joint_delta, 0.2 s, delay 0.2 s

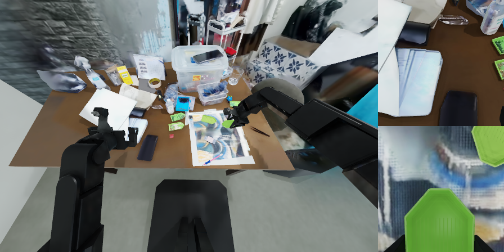R joints -46 32 57 -59 -16 72 28, 556 -209 44, -6 33 -94, 99 10 -3, 50. L joints -18 -13 12 132 17 0 -65, 420 281 202, 77 1 -64, 0 -100 -1, 99. Torso joints 36. Base. Camera 219 23 591, 50 0 -87, 2 -100 0

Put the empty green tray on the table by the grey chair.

R495503511498493490499489
